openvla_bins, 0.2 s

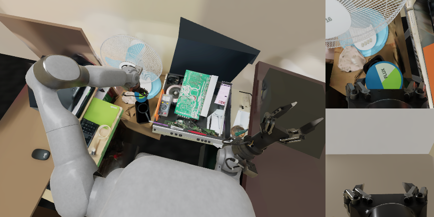R 382 9 435, 42 -63 -65, 88 46 12, 88. L -145 -93 1081, 7 21 97, 92 35 -15, 81. Camera 1028, 0 -37 -93

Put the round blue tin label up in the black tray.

128 128 128 128 128 128 255 124 134 149 126 126 125 202
